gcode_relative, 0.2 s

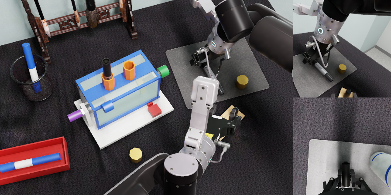R 611 -251 18, 30 3 -95, 9 -100 -1, 17. L 422 -216 85, 60 -66 -46, -64 -73 23, 38. Camera 119 59 840, 46 -14 -88, -29 -96 0

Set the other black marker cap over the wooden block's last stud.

T1 G91 G1 X-0.1 Y0.6 Z1.3 A0.2 B0.0 C-0.1 S0.0
T2 G91 G1 X-0.8 Y29.6 Z12.3 A-11.0 B4.2 C6.0 S37.8
